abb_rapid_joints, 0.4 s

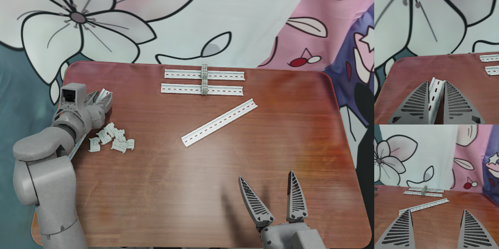R joints -144 5 9 -165 4 -24 6, 350 -273 162, 92 -4 -38, -3 -100 2, 119. L joints 56 -10 2 -108 44 71 -42, 672 157 54, 72 -16 -68, -22 -98 0, 36. Camera 325 -40 724, 31 -9 -95, -12 -99 5
T_ROB_R: MoveAbsJ [-143.7,4.5,8.8,-165.5,4.0,-23.7,5.7], vmax, fine, tool0;
T_ROB_R: g_MoveTo 118.7;
T_ROB_L: MoveAbsJ [55.9,-10.4,1.5,-108.3,44.5,71.1,-42.4], vmax, fine, tool0;
T_ROB_L: g_MoveTo 36.0;

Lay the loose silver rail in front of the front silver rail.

T_ROB_L: MoveAbsJ [55.7,-10.2,1.9,-108.9,44.6,71.6,-42.9], vmax, fine, tool0;
T_ROB_L: g_MoveTo 0.0;
